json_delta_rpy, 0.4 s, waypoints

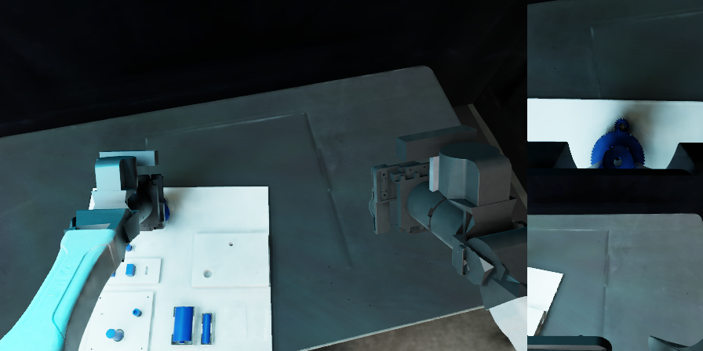R 335 -253 218, 72 0 -69, -1 -100 -1, 73. L 472 160 48, 57 -11 -81, -19 -98 0, 29. Camera 145 9 794, 44 -11 -89, -22 -98 1

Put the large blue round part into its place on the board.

{"right": {"position": {"x": 0.0, "y": 0.1, "z": -0.2}, "rotation": {"roll": 0.0, "pitch": 0.1, "yaw": 0.0}}, "left": {"position": {"x": -1.6, "y": 6.0, "z": 8.2}, "rotation": {"roll": 0.1, "pitch": -0.9, "yaw": 0.1}, "grip": 0.00}}
